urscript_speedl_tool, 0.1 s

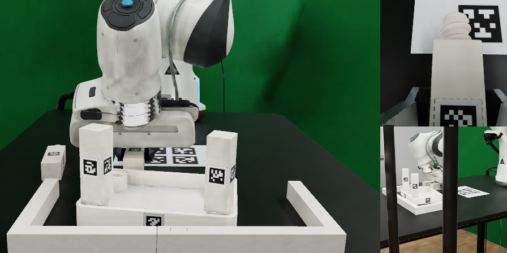R -87 237 743, -2 84 54, 100 -2 6, 31. Camera 276, 1 24 97, 100 -3 0

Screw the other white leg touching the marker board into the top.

speedl(in_tool([-0.023, 0.052, -0.056, -0.24, -0.39, -0.51]), a=5)
rq_move(189)
